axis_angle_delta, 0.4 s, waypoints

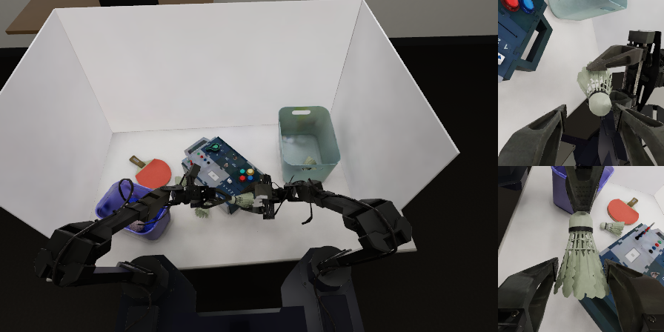R 230 -29 209, 14 86 -50, 96 1 28, 52. L 223 37 236, 15 -85 -50, -25 -52 82, 49. Camera -186 -22 1054, 55 -3 -83, -6 -100 0

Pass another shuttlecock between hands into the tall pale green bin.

right position: 7.8 -11.4 3.0; rotation: -0.94 0.25 -0.24 15.8; gripper: 2.8
left position: 1.9 6.9 -4.3; rotation: 0.99 -0.12 -0.08 22.3; gripper: 7.0
